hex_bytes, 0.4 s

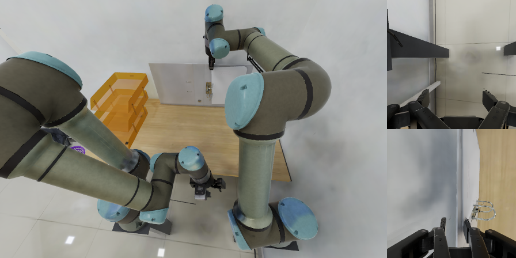R 88 446 848, 5 91 40, -12 41 -91, 31. L 48 714 214, 25 97 -4, -96 25 12, 88. Camera 771, -4 77 63, 100 5 0

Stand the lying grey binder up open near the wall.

80274E84F9CB8087FEA40800800800800800800000
